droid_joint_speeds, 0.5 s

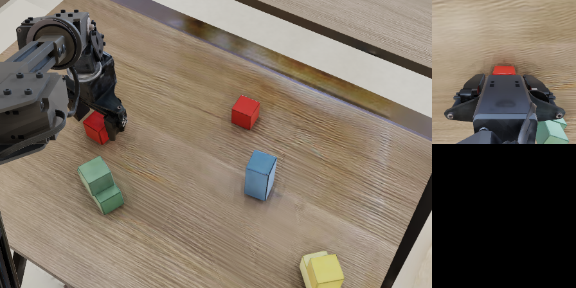R joints 32 23 7 1 59 34, 309 191 30, 0 1 -100, -5 -100 -1, 49. Camera 14 -165 585, 50 30 -81, 51 -86 0

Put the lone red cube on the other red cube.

[0.00, 0.02, 0.02, 0.00, -0.05, 0.01, 0.00]
